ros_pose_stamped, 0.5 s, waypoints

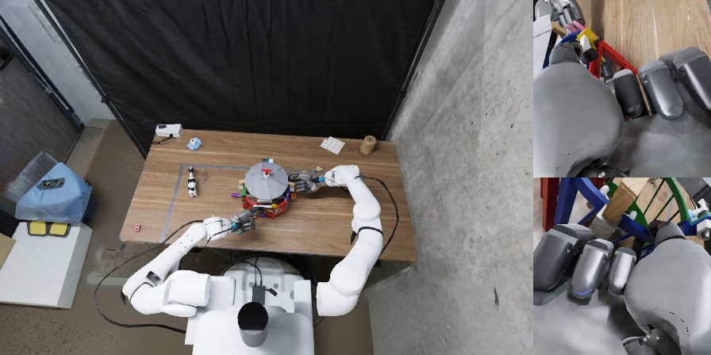R 615 -87 130, -19 98 0, 0 0 100, 10, tips -67 -153 227, -66 -170 227, -31 -138 134, -12 -143 127, 7 -146 125. L 421 31 162, 36 -93 2, 0 -2 -100, 31, tips -53 150 220, -53 191 221, -18 147 127, 0 153 117, 17 159 112. Camera -125 -11 1378, 51 2 -86, 5 -100 1
right_pose: {position: {x: 0.6147, y: -0.0866, z: 0.1301}, orientation: {x: 0.066, y: -0.704, z: -0.703, w: 0.068}}
right_gripper: {position: 0.0101}
right_thumb: {thumb_x: -0.0673, thumb_y: -0.1527, thumb_z: 0.2268}
right_index: {index_x: -0.0656, index_y: -0.1696, index_z: 0.2270}
right_middle: {middle_x: -0.0306, middle_y: -0.1376, middle_z: 0.1344}
right_ring: {ring_x: -0.0122, ring_y: -0.1426, ring_z: 0.1271}
right_little: {little_x: 0.0066, little_y: -0.1460, little_z: 0.1255}
left_pose: {position: {x: 0.4212, y: 0.0314, z: 0.1617}, orientation: {x: -0.128, y: 0.687, z: -0.703, w: 0.128}}
left_gripper: {position: 0.0315}
left_thumb: {thumb_x: -0.0527, thumb_y: 0.1501, thumb_z: 0.2199}
left_index: {index_x: -0.0526, index_y: 0.1913, index_z: 0.2208}
left_middle: {middle_x: -0.0178, middle_y: 0.1470, middle_z: 0.1266}
left_ring: {ring_x: -0.0004, ring_y: 0.1530, ring_z: 0.1171}
left_little: {little_x: 0.0172, little_y: 0.1589, little_z: 0.1121}

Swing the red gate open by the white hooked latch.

right_pose: {position: {x: 0.6148, y: -0.0867, z: 0.1298}, orientation: {x: 0.066, y: -0.704, z: -0.704, w: 0.065}}
right_gripper: {position: 0.0000}
right_little: {little_x: 0.0066, little_y: -0.1462, little_z: 0.1253}
left_pose: {position: {x: 0.4309, y: 0.0229, z: 0.1622}, orientation: {x: -0.128, y: 0.688, z: -0.703, w: 0.128}}
left_gripper: {position: 0.0000}
left_thumb: {thumb_x: -0.0481, thumb_y: 0.1593, thumb_z: 0.2168}
left_index: {index_x: -0.0487, index_y: 0.1799, index_z: 0.2179}
left_ring: {ring_x: -0.0004, ring_y: 0.1529, ring_z: 0.1173}
